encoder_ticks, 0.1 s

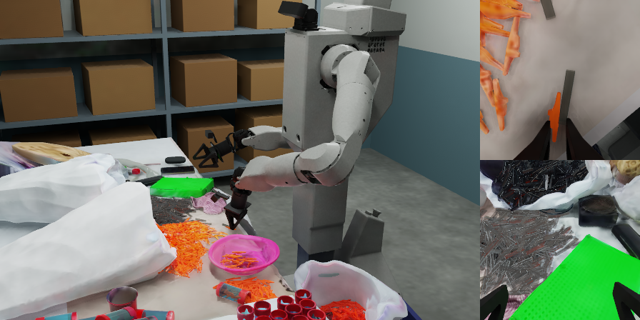R joints 32 -5 -3 126 -4 -26 0, 444 -251 156, 93 0 -37, 1 -100 2, 89. L joints 52 48 -97 -110 91 47 -37, 406 90 13, 15 -15 -98, -71 -70 0, 14. Camera 951 1708 897, -31 -89 -34, -94 33 0
2408,1997,2009,3480,1997,1751,2053,89,2643,2589,941,800,3078,2587,1629,14

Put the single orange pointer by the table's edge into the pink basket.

2408,1995,2005,3480,1995,1751,2056,89,2643,2593,941,797,3076,2586,1630,0
